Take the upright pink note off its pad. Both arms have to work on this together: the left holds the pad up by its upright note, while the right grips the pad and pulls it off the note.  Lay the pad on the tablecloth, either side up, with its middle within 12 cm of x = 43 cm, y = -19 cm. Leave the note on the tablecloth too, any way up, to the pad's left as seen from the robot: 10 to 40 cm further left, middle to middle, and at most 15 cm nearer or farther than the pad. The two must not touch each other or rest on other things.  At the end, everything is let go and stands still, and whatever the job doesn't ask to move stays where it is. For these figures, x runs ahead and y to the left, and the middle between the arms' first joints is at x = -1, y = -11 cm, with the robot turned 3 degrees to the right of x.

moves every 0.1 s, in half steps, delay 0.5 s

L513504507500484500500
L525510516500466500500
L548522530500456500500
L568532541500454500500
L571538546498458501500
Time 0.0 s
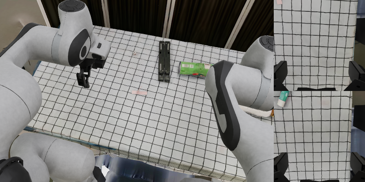C560 R576697344497600498472497404085e547611231 L454698376500600497477497403085e425612264

L575546549498462501495
L576550553496462499495
L580554554496462499500
L563546546496470499500
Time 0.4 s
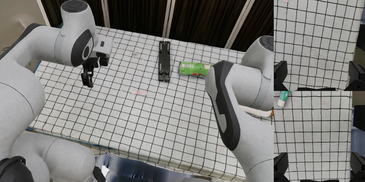C560 R576697344497600498472497404085e547611231 L457698378500600499491499400085e427611265

L564550544496470499500
L565554546496466499500
L571562548497464497500
L561554539497470497500
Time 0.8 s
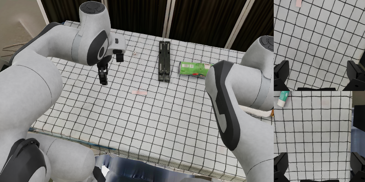C560 R576697344497600498472497404085e547611231 L467704384500600500509500400080e431607274

L559562539497470497500
L559568539497468497500
L562574542498464500500
L551566535496470499500
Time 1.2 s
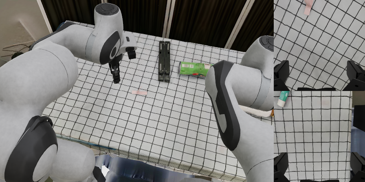C560 R576697344497600498472497404085e547611231 L476710389499600500524500403080e436605285

L549572536498470500495
L545578537498468501495
L546586540500466502500
L538574532500472502500
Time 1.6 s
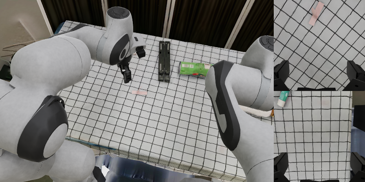C560 R576697344497600498472497404085e547611231 L484718394500600500538500408080e439604296

L538582532498470501500
L534582529500468502500
L532580528500468502500
L529568523500474502500
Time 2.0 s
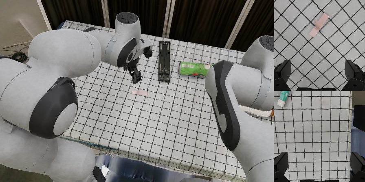C560 R576697344497600498472497404085e547611231 L491727398501600500552499415075e443605307

L526562519500474500500
L525552516500474500500
L520548513500476500500
L516542512500478502500
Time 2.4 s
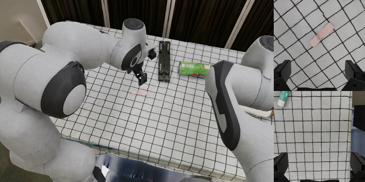C560 R576697344497600498472497404085e547611231 L496737401501600500564500424075e445607318

L514538511500482502500
L512532511501486502500
L510530511501482502495
L508530508501474502495
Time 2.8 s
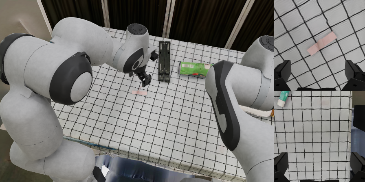C560 R576697344497600498472497404085e547611231 L499745403501600500574499433075e447610326

L508530508501470502500
L508528508501474502500
L506522508501482502500
L506518508500490500500
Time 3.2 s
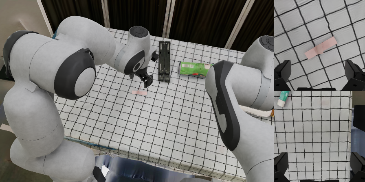C560 R576697344497600498472497404085e547611231 L500748404501600499580499440074e448611330

L504514507
L505512505
L503512505
L503512503
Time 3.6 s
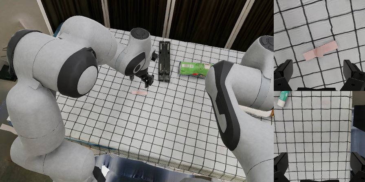C560 R576697344497600498472497404085e547611231 L500751404500600500586500449070e449612331

L503512503
L505512503
L505512503
L505512503
L505512503
L505512503
L503512503
L503510503
L501506502
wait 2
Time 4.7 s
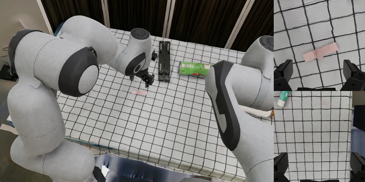C560 R576697344497600498472497404085e547611231 L501751405500600500588500453070e450613332

hold
hold
hold
L498508501
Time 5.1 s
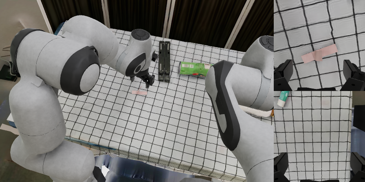C560 R576697344497600498472497404085e547611231 L501753405501600499588499453070e450614333

L499518504
L499534506501500502494
L501548506500500500494
L501552504500500500494
L501550504
L501536504
L503524505
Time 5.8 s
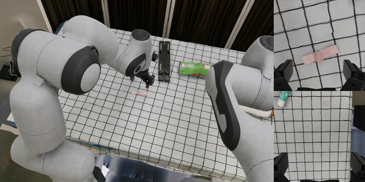C560 R576697344497600498472497404085e547611231 L501754405500600500588500453069e451614334

R494504507502498509500 L503512505500500500493
R489506514504496517500 L503504505500500500493
R477514529506494526493 L501500502500500500488
R467522545507492532493 L501500502500500500493
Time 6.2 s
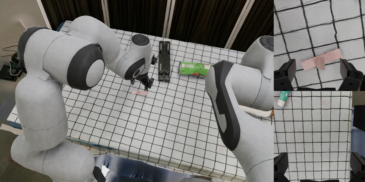C560 R576697344497600498472497404085e547611231 L501761406500600500588500453062e452617339

R454532563509492533492 L500500502500500500489
R445538577507492532500 L500500500500500500493
R456534565505494524500 L500500500500500500495
R453534567505494524500 L500500500500500500494
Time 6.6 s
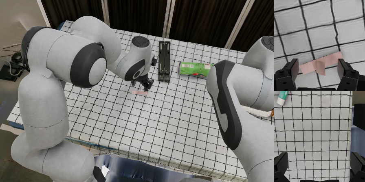C560 R575697344494600499473497404084e547611232 L501763406500600500588500453054e453618341

R452536571505494524500 L500500500500500500494
R456530564505494522500
R455534567505494524493 L500500500500500500494
R450538572507494524493 L500500500500500500494
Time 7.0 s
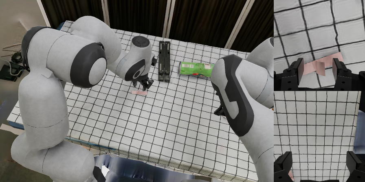C560 R569701351479598502476497403074e552608237 L501763406500600500588500453041e453618341

R458532564505494522495
R455538567505494522500 L500500500500500500494
R450540570507494524500 L500500500500500500494
R458534564506496520500
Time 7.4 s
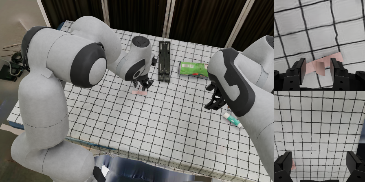C560 R563705359469595503479496402073e555606247 L501763406500600500588500453034e453618341

R455540567505494522492 L500500500500500500494
R450542570507494522492 L500500500500500500494
R457538562506496520495
R454544565506496520500 L500500500500500500495
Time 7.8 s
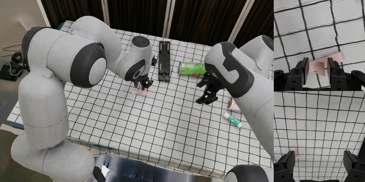C560 R556710367459591504482496402067e558604257 L501763406500600500588500453025e453618341

R451548568507494522500 L500500500500500500495
R457540562506496518500
R454546563506496520493 L500500500500500500495
R450548564507494522493 L500500500500500500495
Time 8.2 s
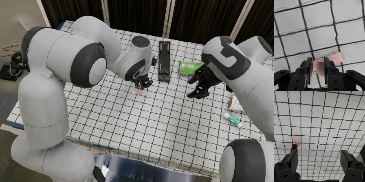C560 R549715375449586505484497401059e559604268 L501763406500600500588500453017e453618341

R456542555506496520500
R450546556504494517500 L500498500500500500495
R441550556504494517500 L500496500500500500495
R450538546503494515500
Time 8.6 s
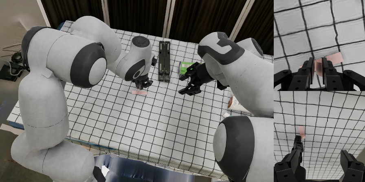C560 R542720382440580506487498401058e558605280 L501763406500600500588500453011e453618341

R446542545502496511500 L500494500
R444544544502498507500 L500492500
R440546543 L498486500
R440550543 L498480500500500500490
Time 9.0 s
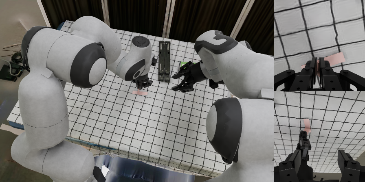C560 R536726389434575507488499401052e557608291 L501763406500600500588500453004e453618341

R446550538 L499464498
R451550534 L497448495
R461544528 L496430493
R468538523 L495420488
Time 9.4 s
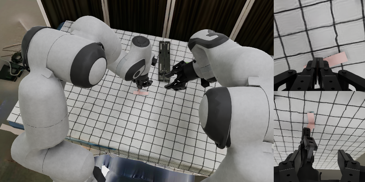C560 R529732394430571506490499401052e556611299 L501763407500600500588500453003e453618341

R475530521 L494420484
R481524518 L492428484
R484518515 L492440482494502501499
R487516513 L490452481494504501499
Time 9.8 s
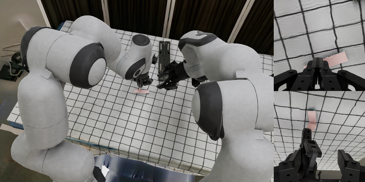C560 R521738398430571506490499400052e553615306 L502760408500600502588500453001e453617339

R487514511 L490460481492504500499
R487514511 L490464481492504498499
R487512511 L492470482492502498499
R487512509 L492470482494502499499
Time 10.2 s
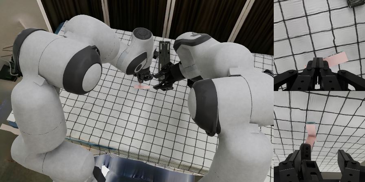C560 R518742400430571506491499400052e552617309 L502751409500600503589502454001e451614334

R487514509 L492470482494502499499
R487514509 L494470482494504499499
R489512510 L493474480492504498499
R491510510 L493478480492504498499
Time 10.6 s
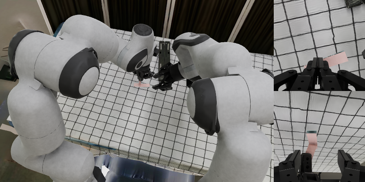C560 R517742400430571506490499400052e552617310 L502747409499600503589502454001e450612331

R493510511 L492482482492502498499
R494508509 L492486482494502499499
R494508509 L494486482494502499499
R494508509 L494486482494502499499
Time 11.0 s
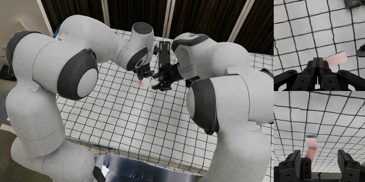C560 R517743400430571506491499400052e552618310 L502745409499600503589502454001e450612330

R494508509 L494486482494502499499
R494508509 L494486482494502499499
R492508506 L494486482494502499499
R495506505 L494488484494504501499
R498504501 L493490488
L494496490
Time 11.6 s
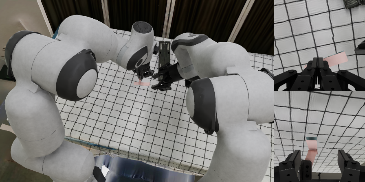C560 R516743400430571506490499400052e551618310 L502744409500600503589502454001e449611329

L496500493
L498502493
L497502495
L497502495
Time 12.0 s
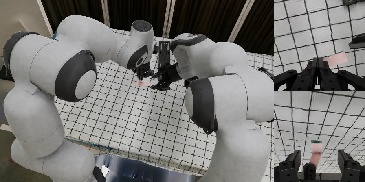C560 R516744401430571507490500401052e551618311 L502743407500600501588501453001e449611328

L497502495
L497502495
L497502495
L497500497
L499500498
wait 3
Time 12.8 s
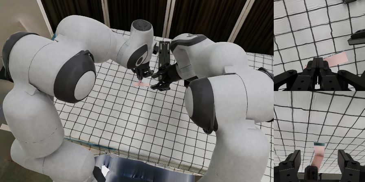C560 R516744401430571507490500401052e551618311 L501742407499600500588500453001e449611327

R494506501
R488514499
R480524499498500500495
R473530500498498500495
R473530500
R479524503
R482520506
R486516507
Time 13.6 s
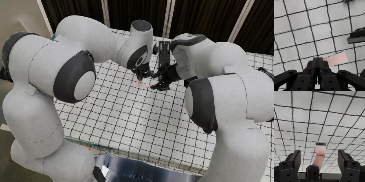C560 R515745401430571508490500401051e551619311 L501743406499600500588500453001e449610327

R486514507
R486514505
R486512505
R486512505
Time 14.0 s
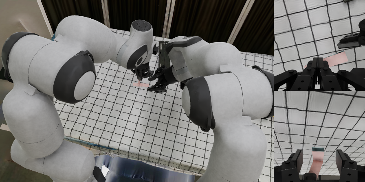C560 R512749401430571506490499400047e550620313 L501742406499600500588500453001e449610327

R491508504
R493506504
R495504503
R497502503
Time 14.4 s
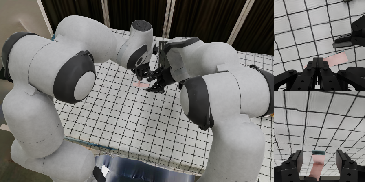C560 R510751401430571506490499400047e549621315 L501742406499600500588500453001e449610327

R497502503
R497502503
R497502503
R497502503
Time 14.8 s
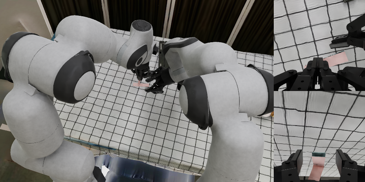C560 R509752401430571506490499400047e549622316 L501742406499600500588500453001e449610327

R497502503
hold
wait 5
R500500498500502500460
R500500498500502500460
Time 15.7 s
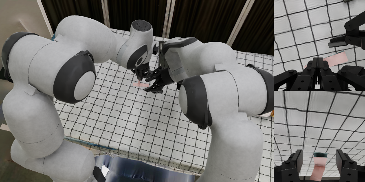C560 R509752402430571506491500400047e549622316 L501742406499600500588500453001e449610327

R500500498500500500460
R499500496500500500467
R499500496500500500477
R501500496500500500483
R501500496500500500483
R501500496500500500483
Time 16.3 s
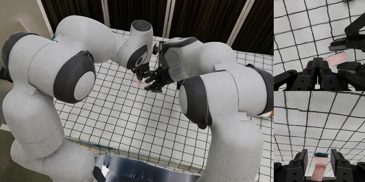C560 R509752402430571507490500401028e548622316 L501742406499600500588500453001e449610327

hold
hold
hold
hold
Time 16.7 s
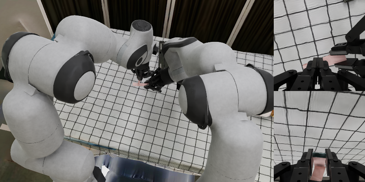C560 R508752402430571507490500401017e548622316 L501742406499600500588500453001e449610327

R505504495
R507508496
R519516490
R528522488
R544526480501500496490
R559526475501500494490
R574524464502500492490 L498508501
R584520456500500490490 L493514502
R567510462499500494490 L493514502
R568506457499498494490 L490530506
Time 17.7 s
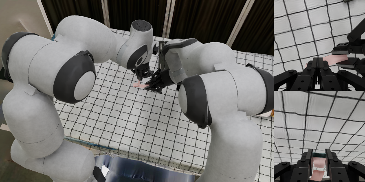C560 R510754401430571507490500400017e549623317 L501742406499600500588500453001e449610327

R571500453502496492490 L488544507
R567496452502496492490 L489548510
R575498446500496492490 L489560510
R580500441500496490490 L491566510
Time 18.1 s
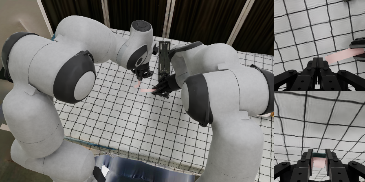C560 R519759397433574508489501401017e550623317 L501743406499600500588500453001e449610327

R563496451500496492490 L493554511
R558500454500496492490 L495552511
R554502455500496492490 L497550512
R547508460500496490490 L497548512
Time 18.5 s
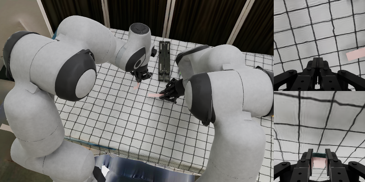C560 R529763393436576509489502401017e553622317 L500747406500600499589500453001e449611329

R541514465500496490490 L498546510
R527512472500496492490 L500538510
R517508481501496496490 L502532509
R511502488 L504522511
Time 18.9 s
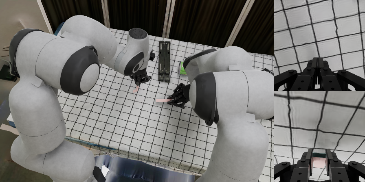C560 R538765387439579509489503401017e555621315 L499753406501600499589499454001e450614334

R508500492 L504516511
R508498494500498500528 L504512511503500503540
R508498494498498500528 L504510511503500503540
R508498494498500500527 L504510511503500503540
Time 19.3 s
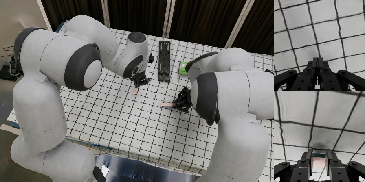C560 R543769383443581509490504401017e556621315 L498758406501600498588499453001e451615337

R508498494498500500518 L502510511503500503540
R506498493498500500509 L502510511503500503539
R506498493 L502510509503500503530
R506498493 L504510509501498502521
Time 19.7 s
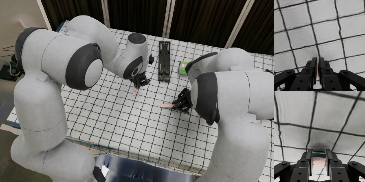C560 R543769383443582509490505401022e556621315 L498759406501600498588498453009e451616338

R505498495 L504508509501498502512
R505496495 L502508509
R505496495 L502508509
R505496495 L502508509
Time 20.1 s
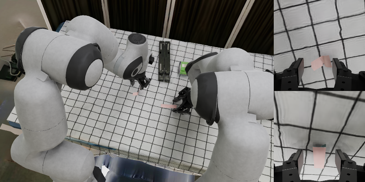C560 R543769383443582509490505401045e556621315 L498760406501600499588499452046e451616338

R505496495 L504508509
R505496495 L504508507
R503496497 L504506507
R501496496 L504506507
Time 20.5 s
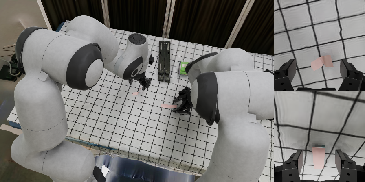C560 R543769383443582509490504401045e556621315 L498760406500600499588499453062e451616338

R499496498 L504504509
R501486496 L502494509
R503478497 L502484509
R511452496 L502458509
R515426495 L501432506
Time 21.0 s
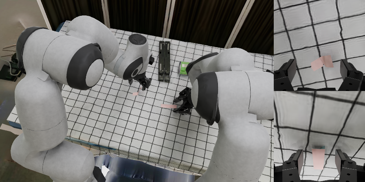C560 R544769383443582509490504401045e556621315 L498760406500600499588500453062e452616338

R520406493 L500408502
R519394490 L499394496
R511406486 L498404491
R506424483 L497424487
R498450483497500505500 L495452486
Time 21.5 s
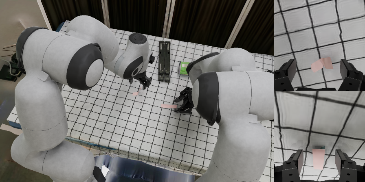C560 R545769382444582509491505400045e556621315 L499759407500600500588500453062e452616338

R494470482495500505500 L495476485494504499500
R494482484495500505500 L495490485494504499500
R493488488495500503500 L495494485494504499500
R494488490 L495494485494502501500
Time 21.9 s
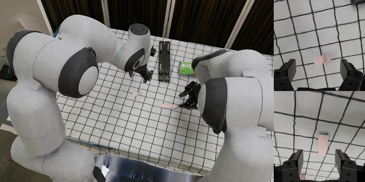C560 R549757384445583510491506401045e558615306 L499746409500600502589501454062e449612330

R494488490 L495494485494502501500
R494486492 L495494485
R494486492 L495494486
R494486492 L495494486
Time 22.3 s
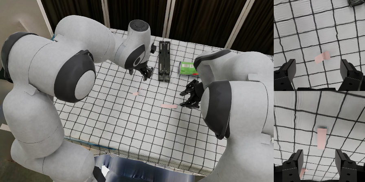C560 R550753383444582510491506401045e558613303 L499743409500600502589501454062e448610327

R494486492 L495494486
R494486492 L495494486
R494486492 L495494486
R497490495 L496492489
R499494496 L498492493
R499498498 L499494498
L499496498
